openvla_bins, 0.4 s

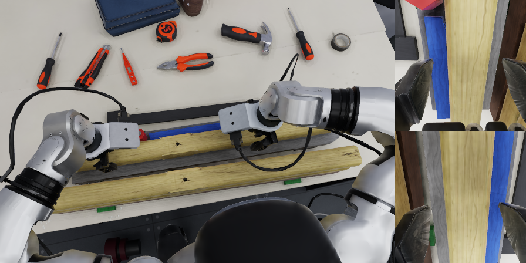R 119 4 606, -16 34 93, -16 -93 32, 65. L -185 45 589, 12 28 95, 17 94 -30, 65. Camera 682, 0 -30 -95

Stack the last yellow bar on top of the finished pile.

128 128 128 128 128 128 200 128 129 131 128 128 127 202
